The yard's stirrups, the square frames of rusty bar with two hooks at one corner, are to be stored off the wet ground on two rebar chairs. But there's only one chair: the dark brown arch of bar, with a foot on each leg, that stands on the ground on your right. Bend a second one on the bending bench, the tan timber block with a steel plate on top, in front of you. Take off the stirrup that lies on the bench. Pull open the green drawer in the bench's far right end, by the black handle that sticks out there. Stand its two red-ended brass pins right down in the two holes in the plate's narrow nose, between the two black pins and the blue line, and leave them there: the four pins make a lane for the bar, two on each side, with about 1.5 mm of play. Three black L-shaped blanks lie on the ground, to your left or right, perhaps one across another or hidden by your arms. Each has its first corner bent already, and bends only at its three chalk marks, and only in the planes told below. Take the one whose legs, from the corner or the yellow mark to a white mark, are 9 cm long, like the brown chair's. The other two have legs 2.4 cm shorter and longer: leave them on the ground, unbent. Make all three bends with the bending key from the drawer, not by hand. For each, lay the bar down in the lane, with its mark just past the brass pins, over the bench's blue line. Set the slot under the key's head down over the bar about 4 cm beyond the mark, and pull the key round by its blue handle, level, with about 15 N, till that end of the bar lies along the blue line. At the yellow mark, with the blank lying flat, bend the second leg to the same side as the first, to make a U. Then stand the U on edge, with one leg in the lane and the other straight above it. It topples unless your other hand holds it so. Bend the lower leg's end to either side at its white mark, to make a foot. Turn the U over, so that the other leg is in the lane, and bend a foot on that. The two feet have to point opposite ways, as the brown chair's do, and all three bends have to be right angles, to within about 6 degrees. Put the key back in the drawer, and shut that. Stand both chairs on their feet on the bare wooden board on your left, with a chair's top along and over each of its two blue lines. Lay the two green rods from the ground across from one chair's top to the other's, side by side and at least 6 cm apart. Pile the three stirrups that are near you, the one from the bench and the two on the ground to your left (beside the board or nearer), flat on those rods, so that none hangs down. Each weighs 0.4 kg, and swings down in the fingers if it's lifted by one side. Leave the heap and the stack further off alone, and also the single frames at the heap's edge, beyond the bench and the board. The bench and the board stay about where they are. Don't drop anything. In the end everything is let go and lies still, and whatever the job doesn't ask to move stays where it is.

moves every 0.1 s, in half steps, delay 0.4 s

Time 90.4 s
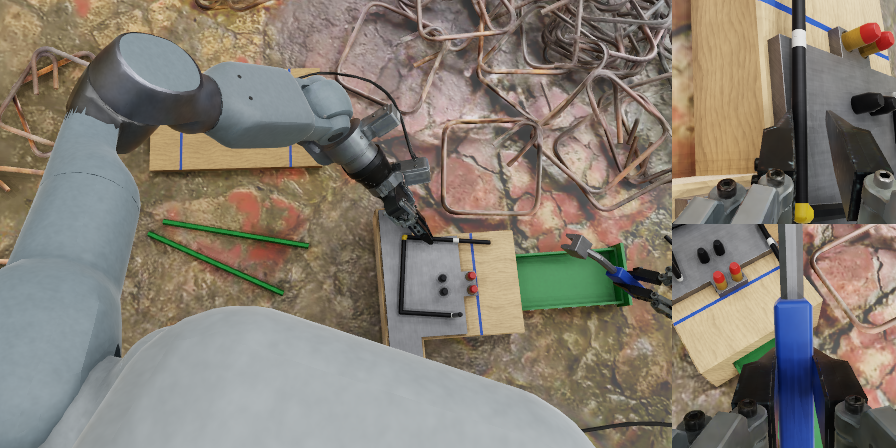C580 R604728272440574532544497590016e631615183 L543769291560554441496428431018e443659311

L482476516
L471460514509500501508
L463452502517500501508
L464452453535502497506
L471460415549504495500
L474458374551506494500
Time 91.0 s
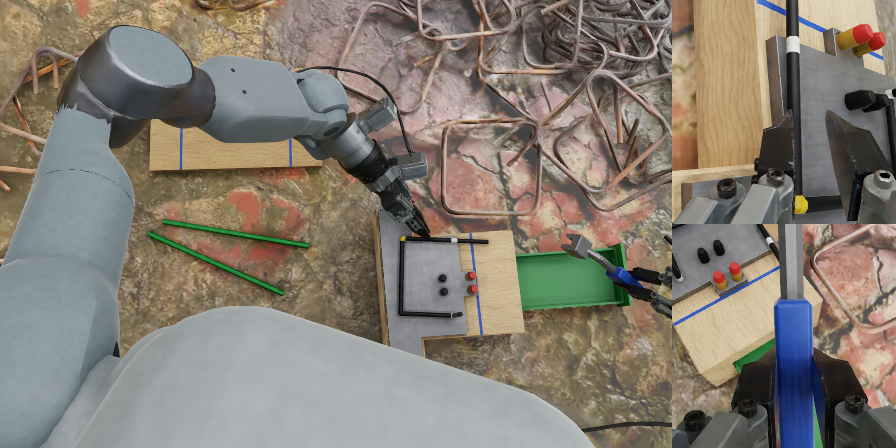C580 R604728272440574532544497590016e631615183 L540766294560556443497430428020e437655313

L478462373553506495500e428490479
L477474377551506496500e450518474
L478482381549504495500
L478492398539502496500
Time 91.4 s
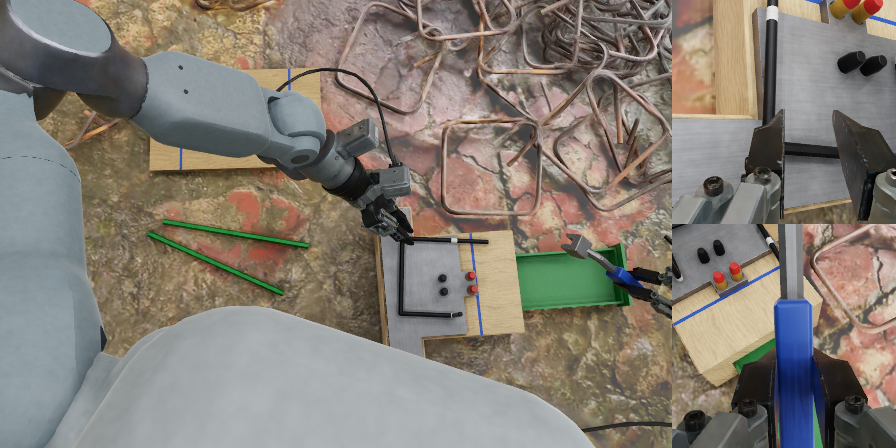C580 R604728272440574532544497590016e631615183 L532761285561572466497459409025e421646314

L478498412529502499500
L487500445519502500500
L491500459510502499500
L495502485
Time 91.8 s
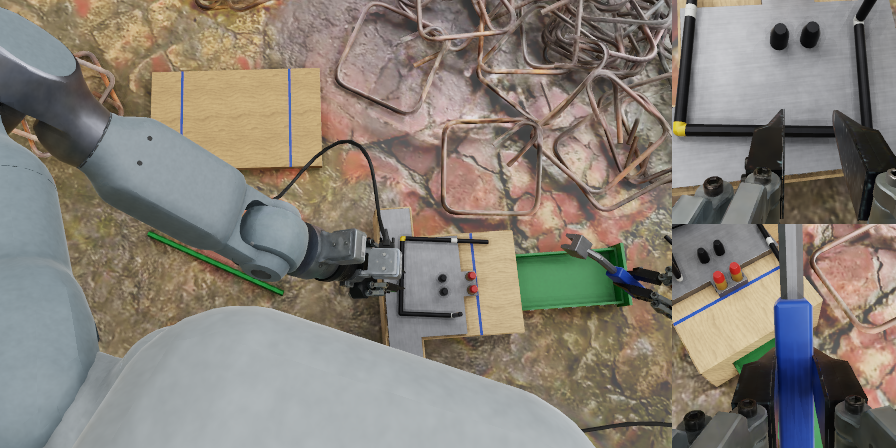C580 R604728272440574532544497590016e631615183 L529758269562578492495494400025e414648310

L496502489
hold
hold
L513512496500498500493
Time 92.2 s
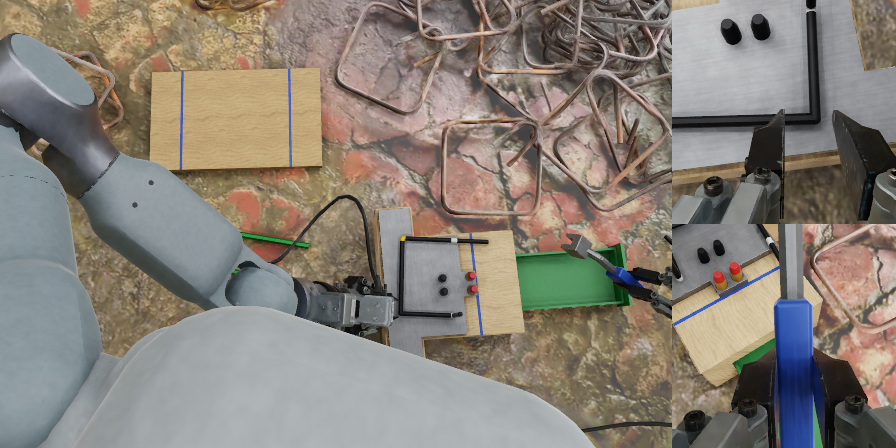C580 R604728272440574532544497590016e631615183 L526758259562578502494507400025e416654308

L526526496500496500493
L539546498501496502495
L547558502501496502500
L542552505
L530544507
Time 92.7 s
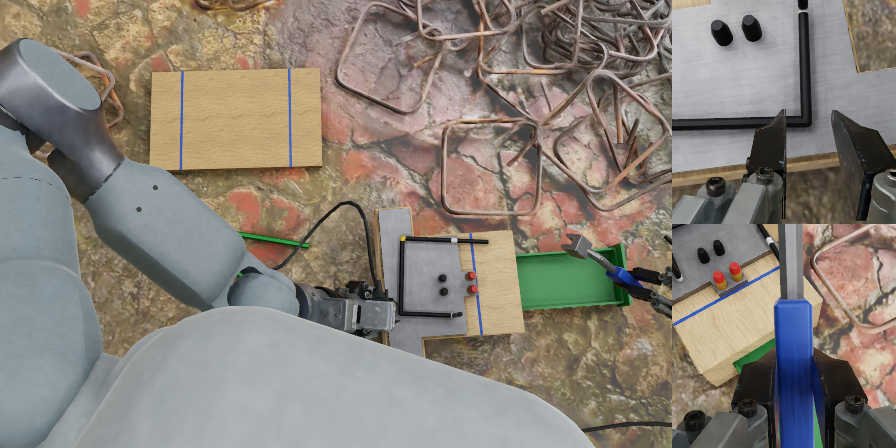C580 R604728272440574532544497590016e631615183 L529760258563578502495507400020e419658307

L516528505
L509516501e503514491
L503508501e495510491
L501506502
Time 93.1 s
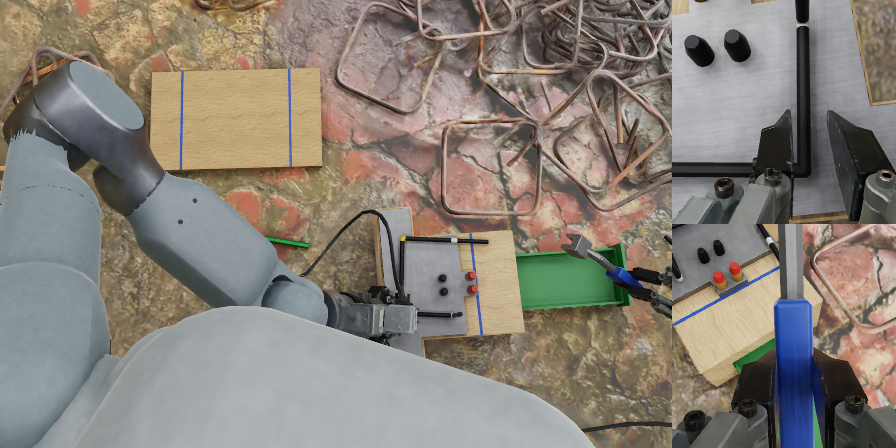C580 R604728272440574532544497590016e631615183 L537770258562578503496507400019e426664305

L499504503500498500480
L498504501500498500480
L498504501500500500489
L499502503500500500492
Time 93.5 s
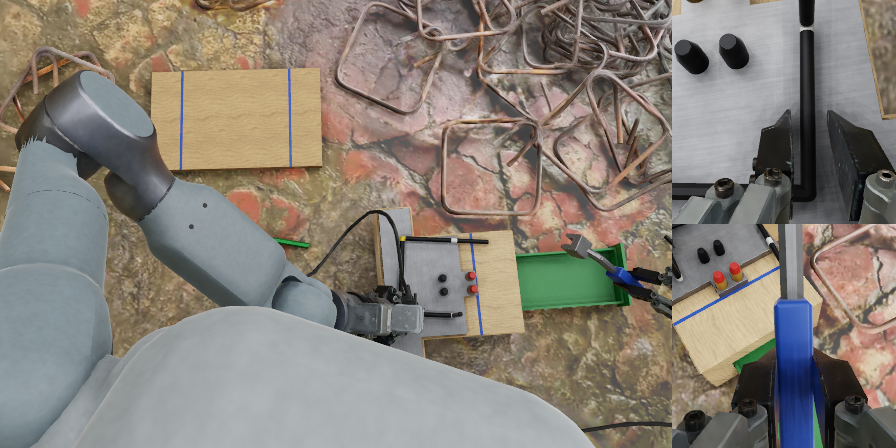C580 R604728272440574532544497590016e631615183 L539772258562578503497507400019e428667304

L499502503500500500492
L497502503500500500492
L497502503
hold
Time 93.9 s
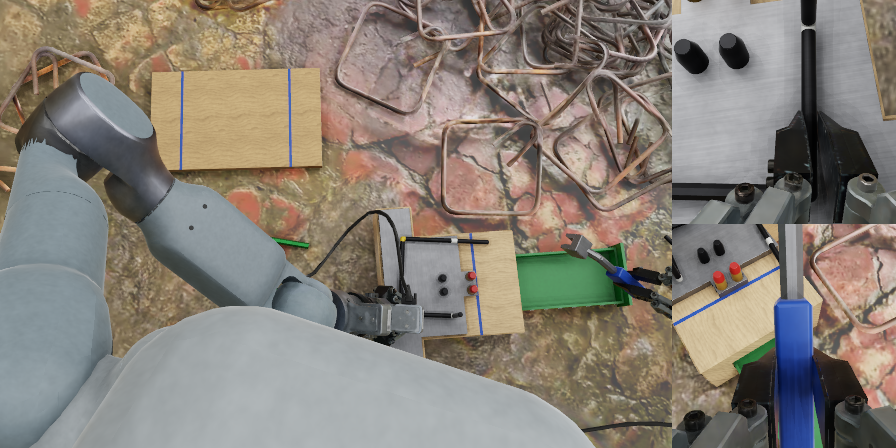C580 R604728272440574532544497590016e631615183 L539772258562578503497507400008e427667303

hold
hold
L498484501
L498468501
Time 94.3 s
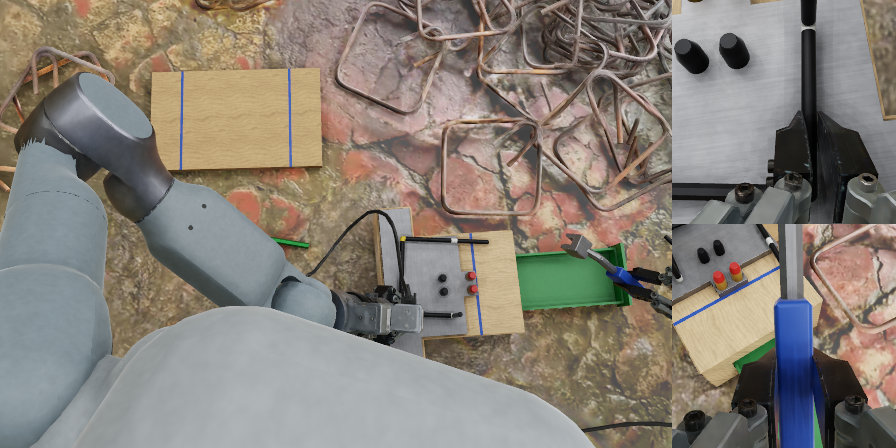C580 R604728272440574532544497590016e631615183 L539772258563578503497507400008e427666304

L507432496496500499492
L516402491489500497492
L529392491467496496492
L535396485444494497492e457450516
L540402502439494494492e458454512
L539410511439494494492
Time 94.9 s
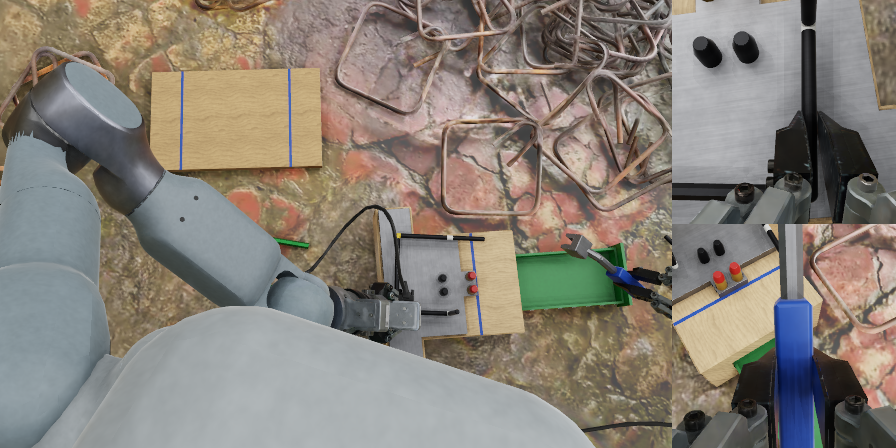C580 R604728272440574532544497590016e631615183 L537763259560580502498504400008e423662306

L535426522440492496492
L533436529440492496492
L529448537440492496492
L527456544440492496492
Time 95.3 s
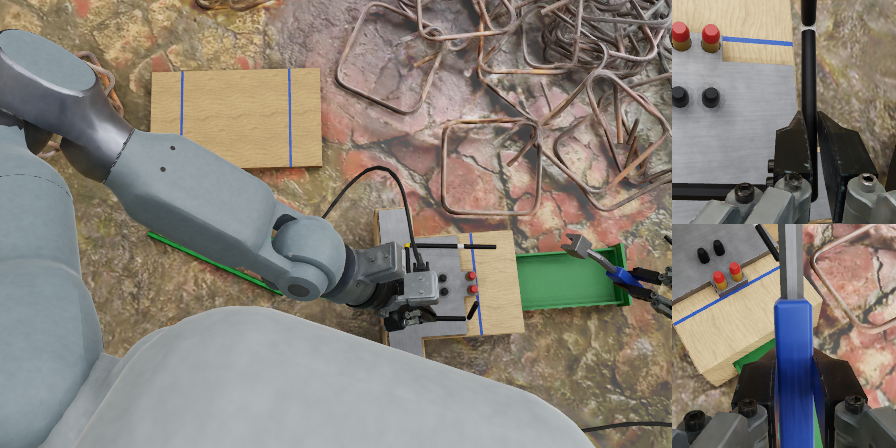C580 R604728272440574532544497590016e631615183 L542745256561573469501460408008e417653309

L526470548440494496492
L524478549438494497492
L520494548441492498492
L518502549442492498492
